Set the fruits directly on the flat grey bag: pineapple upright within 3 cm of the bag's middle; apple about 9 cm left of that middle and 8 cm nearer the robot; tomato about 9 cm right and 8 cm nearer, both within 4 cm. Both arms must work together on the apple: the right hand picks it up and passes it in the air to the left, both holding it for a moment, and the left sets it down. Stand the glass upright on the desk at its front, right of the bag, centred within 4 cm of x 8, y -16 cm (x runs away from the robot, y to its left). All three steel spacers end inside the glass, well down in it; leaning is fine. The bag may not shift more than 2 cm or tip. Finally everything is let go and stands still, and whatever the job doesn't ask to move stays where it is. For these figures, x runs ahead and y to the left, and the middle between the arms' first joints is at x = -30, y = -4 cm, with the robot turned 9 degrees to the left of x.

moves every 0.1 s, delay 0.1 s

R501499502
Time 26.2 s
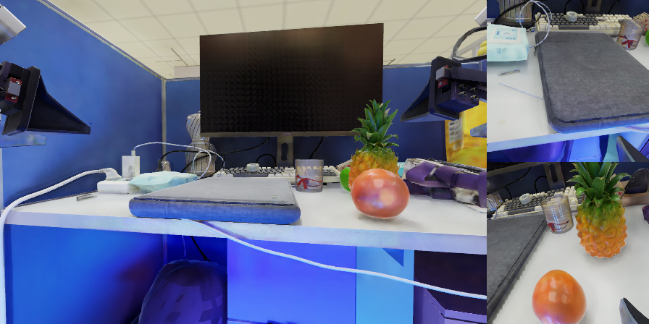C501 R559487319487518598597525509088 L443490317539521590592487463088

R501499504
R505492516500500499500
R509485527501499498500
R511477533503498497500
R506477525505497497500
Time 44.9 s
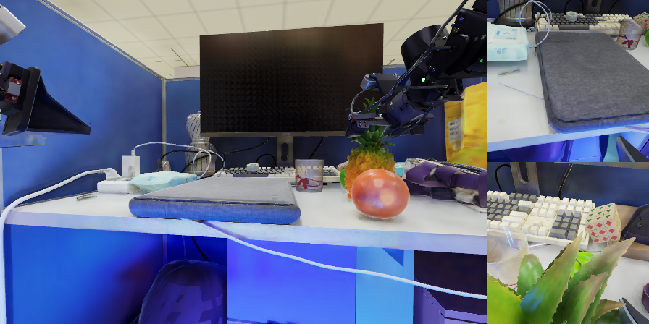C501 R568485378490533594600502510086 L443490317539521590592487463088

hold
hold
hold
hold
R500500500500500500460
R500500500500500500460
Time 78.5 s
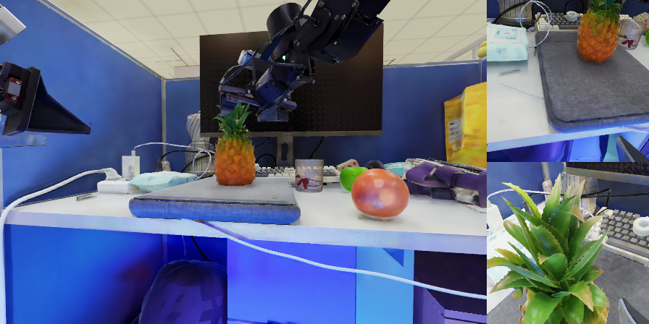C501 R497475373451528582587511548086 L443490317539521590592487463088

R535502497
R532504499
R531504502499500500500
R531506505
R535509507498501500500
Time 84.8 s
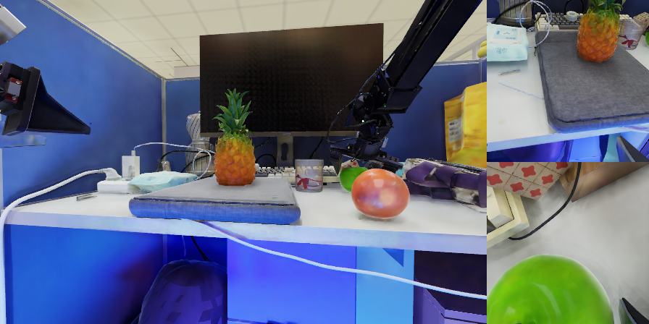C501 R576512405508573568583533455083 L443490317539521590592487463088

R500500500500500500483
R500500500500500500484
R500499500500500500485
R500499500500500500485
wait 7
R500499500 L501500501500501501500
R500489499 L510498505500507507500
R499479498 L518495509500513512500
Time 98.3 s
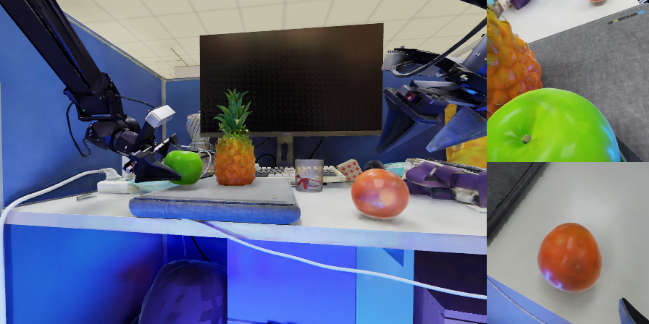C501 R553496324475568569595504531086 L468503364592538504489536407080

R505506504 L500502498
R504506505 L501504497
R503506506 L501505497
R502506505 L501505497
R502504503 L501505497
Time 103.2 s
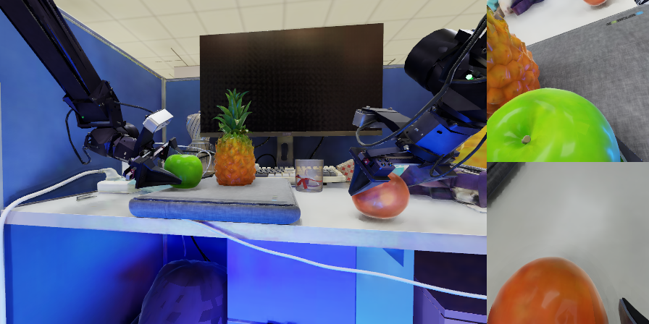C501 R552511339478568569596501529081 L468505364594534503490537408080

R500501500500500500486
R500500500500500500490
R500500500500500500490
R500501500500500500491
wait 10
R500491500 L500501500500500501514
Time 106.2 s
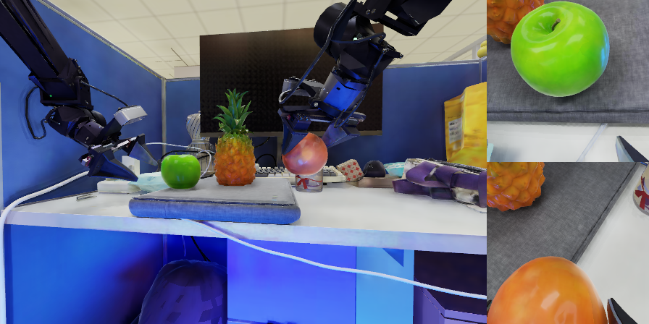C501 R523495352469569566591501542071 L445505366581557514497529404087

R476501512500496500490 L485493521504485507500
R478501511501495500490 L488493520504485507500
R481504510501495500490 L489493520504485506500
R483505508501495501490 L491492519504487504500
R487503506501496501490 L497490516505491502500
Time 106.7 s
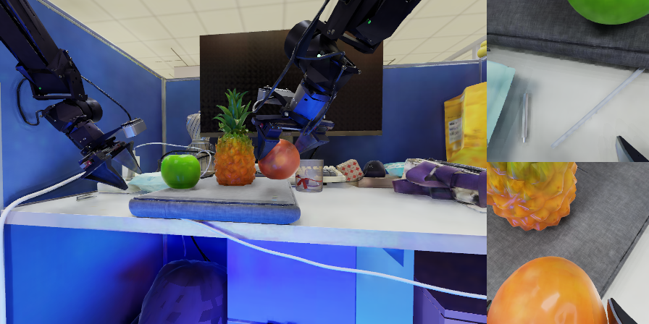C501 R513498357465570563588501547071 L435510373559574531515528405087

R491504504501497501490 L500488514505496498500
R494504503 L502486513506500495500
R496505502 L503486512506503494500
R496505501 L503488510505503494500
R497506501 L506487507505503493500
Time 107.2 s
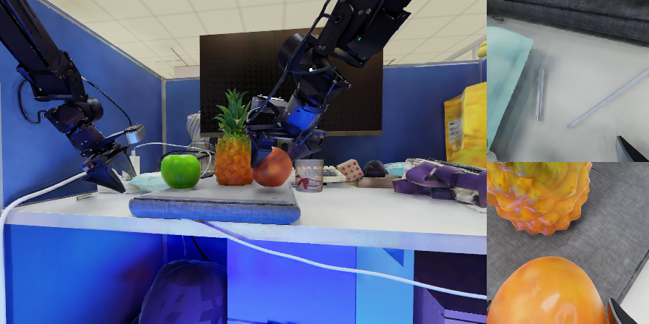C501 R510502358463569562587502550071 L431512376552577536521529407087

R498506501 L509485506505504493500
R499506500 L509484506506504493500
R499505500 L510484505505504493500
R500504499 L510484505505504493500
R501504497 L511484505505504493500
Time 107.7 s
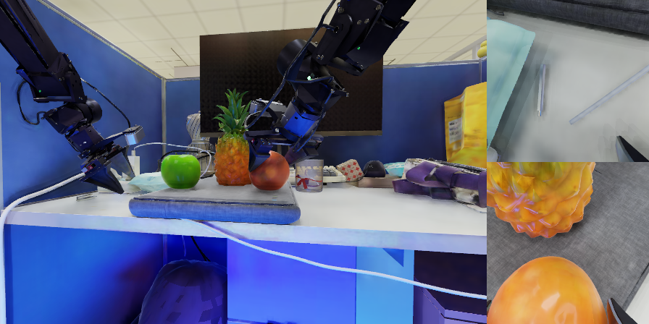C501 R509503359462568563587502550071 L431512377552577536521529407087

R501505497 L509487504505503494500
R501505497 L506491503504502496500
R501504497 L504493502502501497500
R501504497 L502496500
R501504497 L501497500
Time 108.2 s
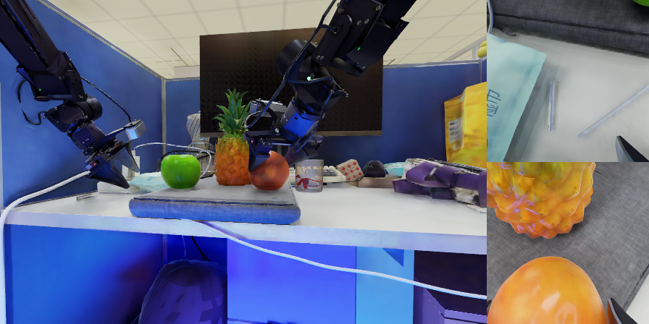C501 R509503359462567563587502550071 L433509378557573538520532407087

R501504497
R501504497
R501504497
R501504498
R501503498
R501503498
R501503498
R501503498
R501503498
R500502499499500499517 L500500500500500500460
R500500500499500499517 L500500500500500500460
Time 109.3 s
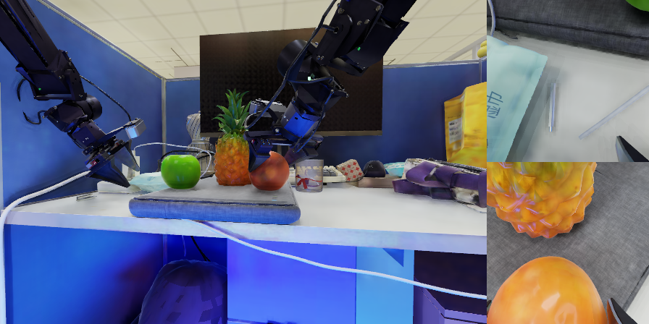C501 R509503359462568563586502550074 L433509378558572538520532407080

R500500501500500499511 L500500500500500500460
R496487508505501502500 L500500500500500500460
R495482511507501504500 L500501500500500500471
R495482511507501504500 L500501501500500500487
R502471502507501504500 L502507505501500502500
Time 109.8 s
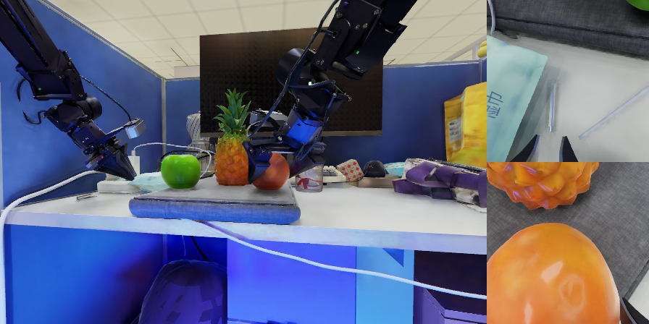C501 R511508356464574557586502551086 L433509378558572538520532407015

R508461493507501504500 L504513510501500503500
R512459486506501503500 L504519513501499504500
R509471490504500502500 L502517509501499504500
R513476499503500501500 L501514508501499504500
R519476506503501501500 L501513508501498504500
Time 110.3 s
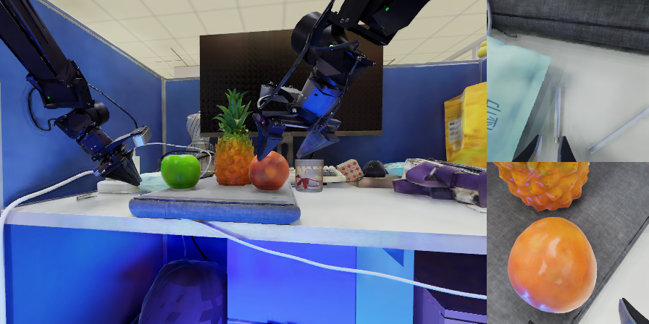C501 R515497350463571560586502551086 L435513381556573539519535408014

R525474516504502502500 L500516506501498504500
R527474524505502502500 L500516506502498505500
R527476527505502502500 L500518505501498505500
R517481520505501502500 L500514503501499504500
R514487523505502502500 L499513502
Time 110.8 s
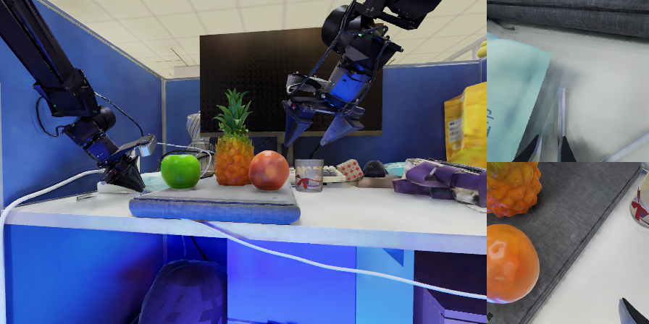C501 R528491356465571561588502547086 L436517384552575542518539410014

R517489529504503501500 L498513502
R524487536505505501500 L499514502
R514487525505503501500 L499511501
R511490525505504501500 L499509501
R513492532505505502500 L499507500
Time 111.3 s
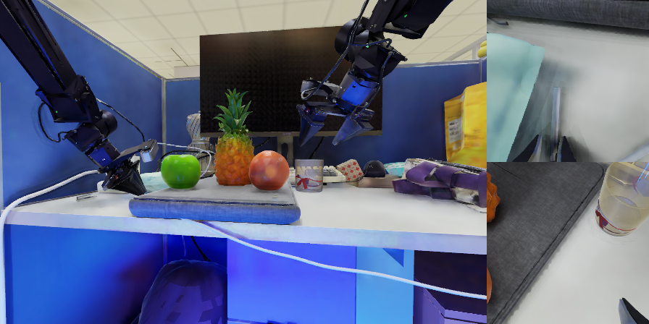C501 R537491366469571563591503542086 L436520385551574543518540410014

R520493539506507502500 L498508500
R515490531506505501500 L498507500
R511490530507505501500 L498507500
R510491530507506501500 L499508499
R511492530506507501500 L498508500
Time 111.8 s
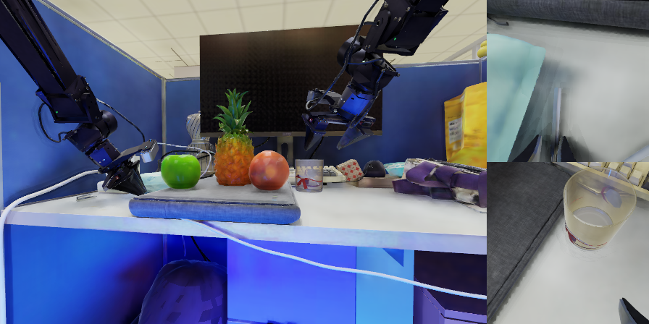C501 R544493377473571566594503535086 L436520385551574543518540410014

R511490527506507501500 L498507499
R509489523507506501500 L498507498
R506489518506504501500 L498506498
R504489517506503501500 L499506498
R503489516506503501500 L499506498
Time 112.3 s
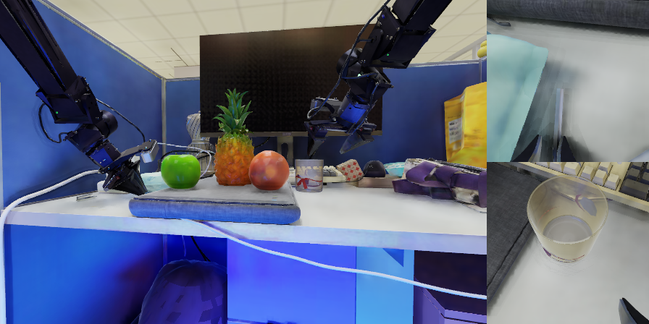C501 R548495384478570568596503528086 L436520385551574544518541410014

R502491516506503500500 L499505498
R502490516506503500500 L499505498
R502490517506502501500 L499505498
R501489516506502501500 L499506498
R501488513506502501500 L499505498
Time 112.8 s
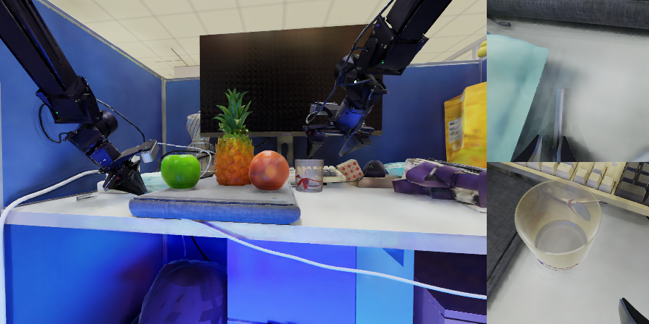C501 R548497387480570568597502526086 L436520386551574544518541410014

R501487511506502501500 L499505498
R501486510506501501500 L499505498
R501486510506501500500 L499505498
R500486509506501500500 L498506498
R500486509506501500500 L499506498
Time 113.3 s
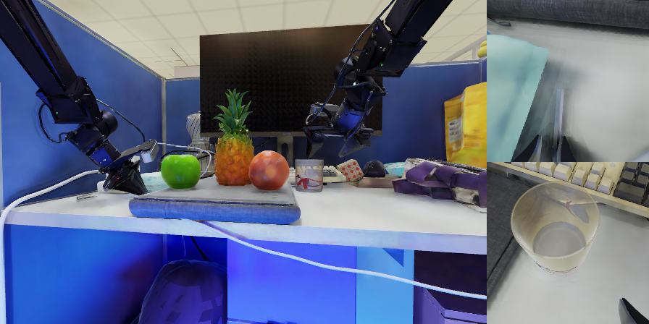C501 R548497388480569569597502525086 L436520386551574544518541410014

R500490507504501500500 L499505498
R500493504 L498505498
R500496502 L498505498
L499506498
L499505497
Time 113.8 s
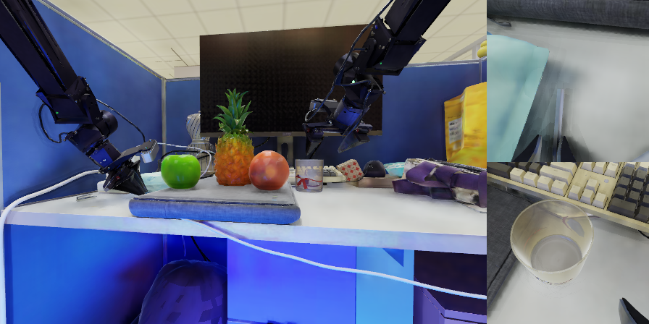C501 R549495390481567572597501525086 L436520386551574544518541410014

R497503507 L498503497
R495508513 L499501497
R494514516 L499500496
R494515515 L499498496
R495513515 L499499496
R495512514 L499501496
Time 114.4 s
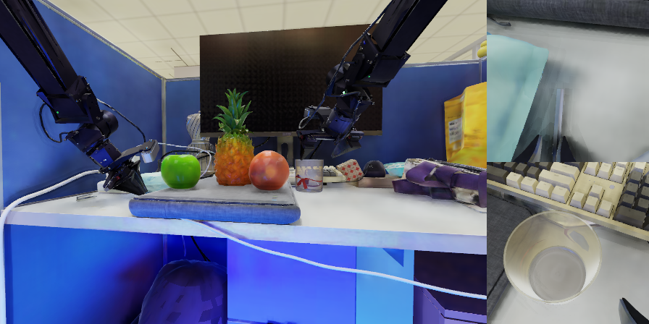C501 R546498397481566572597501525086 L436520386551574544517541410014

R496515515 L499502496
R496515516 L499502495
R496514514 L499503495
R497512511 L499503495
R497509509 L499503495
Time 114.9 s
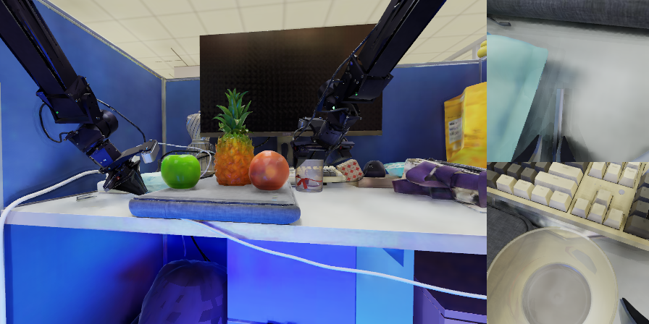C501 R544504404481566572597501525086 L436520386551574544517541411013

R498508507 L499504495
R498507506 L499504495
R499507506 L499504495
R499507506 L499505495497499500500
R499507505 L499505495497499500500
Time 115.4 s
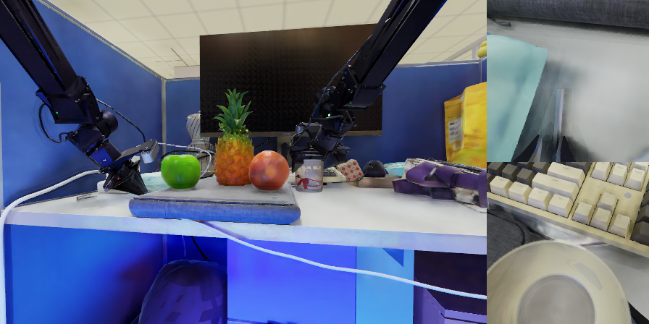C501 R543507407481566572597501525086 L436520386551574544518542411013

R499506503 L499505495
R499504501 L499505495
R500503501 L499505495
R500502501 L499505495
R500503500 L499505495
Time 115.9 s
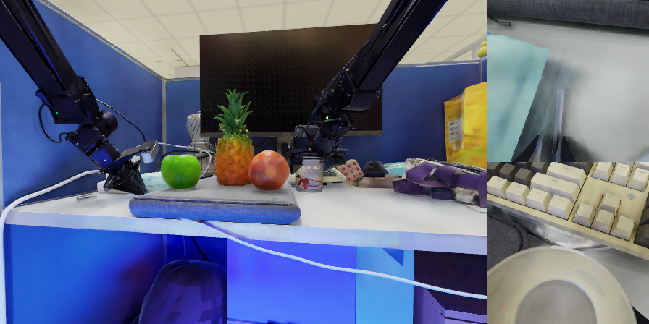C501 R543508408481566572597501525086 L436520386551574544518541411013

R500503499 L499505495
R500503499 L499505495
R500503499 L499505495
R500503499 L499505495
R500502499 L499505495
L499505495
L499505495
L499505495
R500500500500500500473 L499505495497499501487
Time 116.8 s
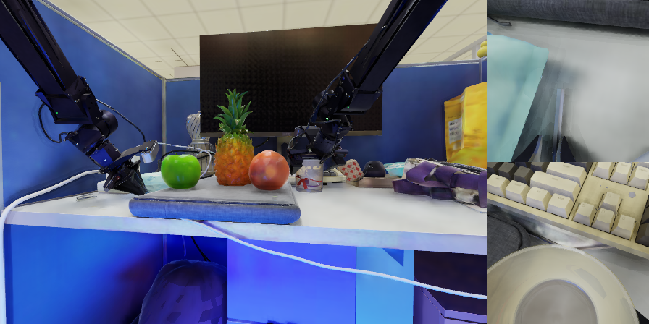C501 R543509408481567572597501525086 L436520386551574544518541411013

R500500500500500500473 L499505495497499501487
R500500500500499501484 L499503497
R500500500500499501484 L499503497
R500500500500499501484 L499503497
L499503497
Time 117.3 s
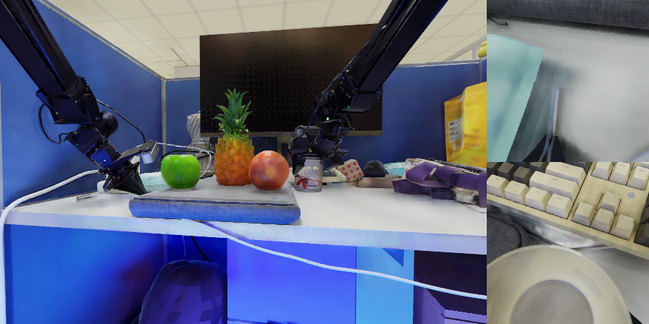C501 R543509409481566572597501525076 L436520385551574544518541410004

L499503497
L498503497
L499503497
L499503497
L499503497
L499503497
L499503497
L499503497
L498503497
R499494500 L498500493
R499487499 L497497490
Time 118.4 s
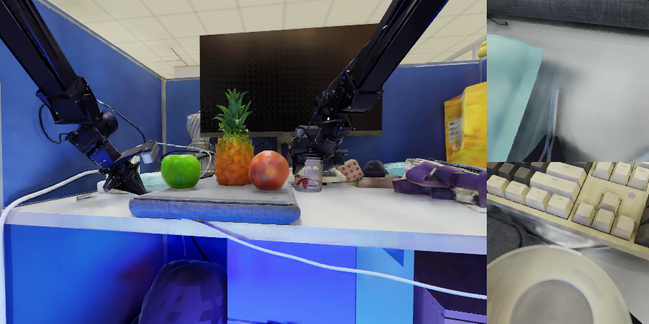C501 R543509409480566572597502525076 L436520385551574544518541410004

R503479491 L496494487
R507471484 L496491486
R509467477 L495486488
R509468473504500499490 L495482491
R508474476504500499490 L497479496503501498497
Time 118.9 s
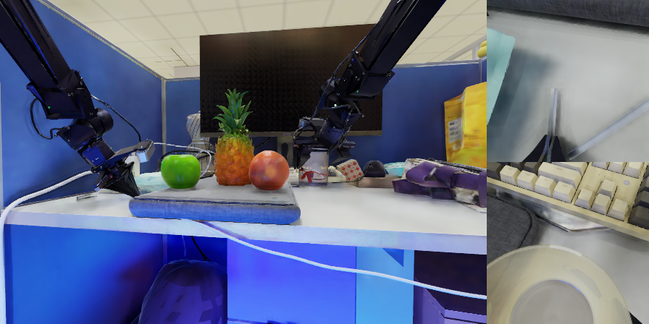C501 R545503400480569569597503525076 L434520379548578541519536409004

R502479475504499500490 L499478500504502498497
R497482471504498500490 L499479502504502497497
R494484470505498500490 L500479502504502497497
R490486470505498500490 L502479504504502497497
R490488471505498500490 L504482505504502497497
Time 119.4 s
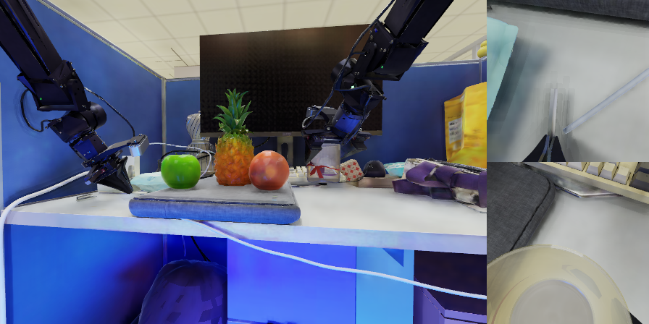C501 R544500383478570568596503528076 L432517377547578540519536409004

R490490470505499500490 L504484504504502497497
R494489481505500500490 L504485504504502497497
R494489482505500500490 L505485504505502497497
R494491476505500500490 L505485505505502497497
R492492469504499500490 L503488504504502498497
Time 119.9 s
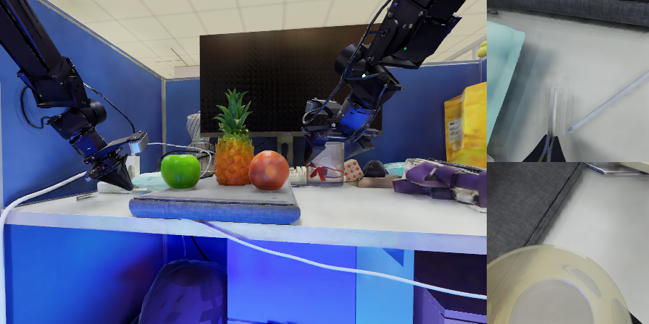C501 R540500368475569568595502532076 L432515377548577541519537409004

R495491480504500501490 L502494502
R497493481505500501490 L501496501
R497496475505500500490 L500498501
R495497471504499500490
R496494481504499500490
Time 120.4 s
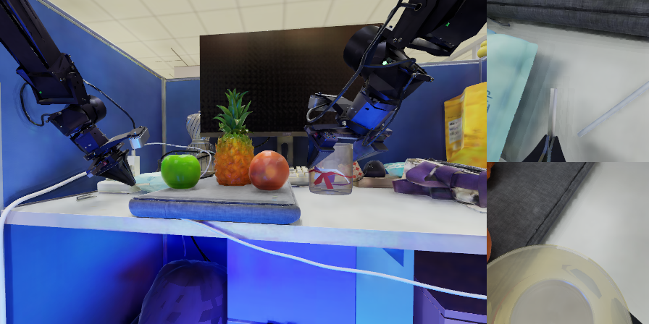C501 R537502352472569567593502536076 L433513378550576542518539410004

R498497488504501501490
R499501490504502500490
R499502492503502500490
R500500498504502501490
R500500503505502501490
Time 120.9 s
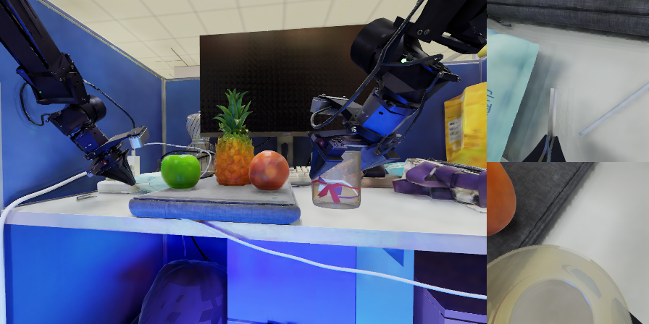C501 R536505343472569566593502538076 L433512378550576542518539410004

R500500504504502501490
R500500505504502500490
R501498505504502500490
R501498505503502500490
R501499506503502501490
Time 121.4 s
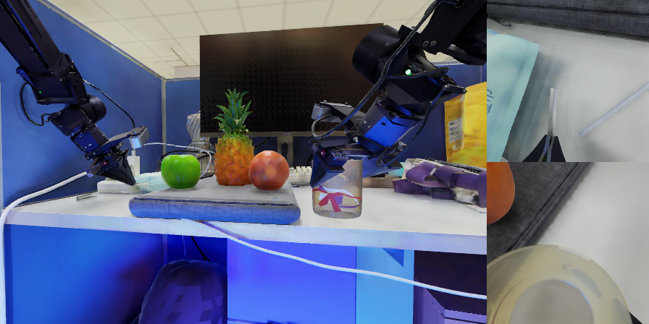C501 R535508342472568567593502537076 L433512378550576542518539410004

R501501506503501501490
R501500505503501500490
R501500503
R501500502
R501500502
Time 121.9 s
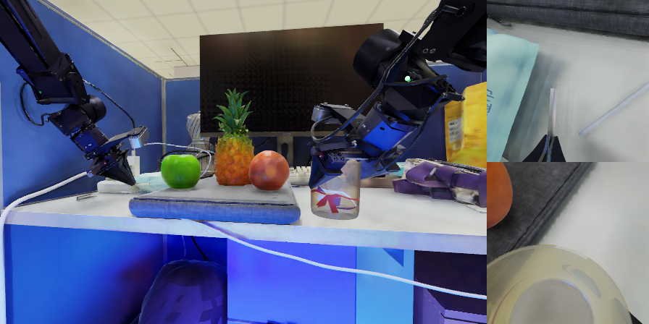C501 R535509343471566569593502537076 L433512378550576542518539410004

hold
hold
hold
hold
R501500500500501500514 L507490497
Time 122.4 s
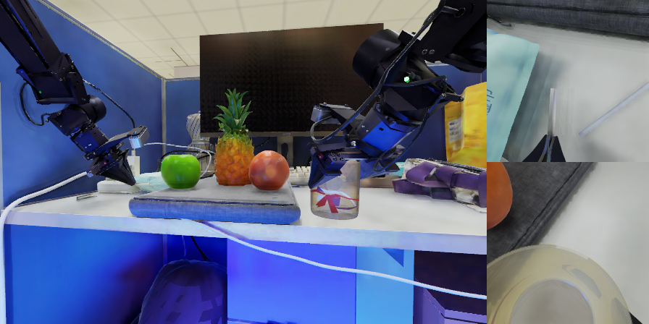C501 R535509344471566569593501537076 L433512378550576542518539410004

R500500500500501500512 L513480494
R500500500500501500509 L522474492
L527476491
L523483492
R500498498 L515490493
